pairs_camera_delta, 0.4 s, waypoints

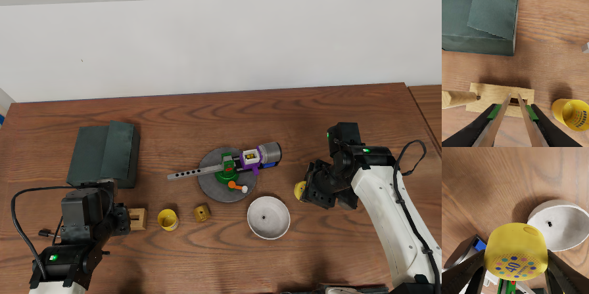R 228 115 686, -19 37 91, -35 84 -41, 53. L -267 160 665, -8 -13 99, 99 -11 6, 31. Camera 819, -1 -48 -88

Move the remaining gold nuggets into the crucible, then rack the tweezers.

R: position x=+0 y=+0 z=+0 rotation rx=-0.1 ry=+0.0 rz=+0.1 grip=-10 | L: position x=+4 y=+7 z=+7 rotation rx=-0.7 ry=+1.4 rz=+0.4 grip=-3
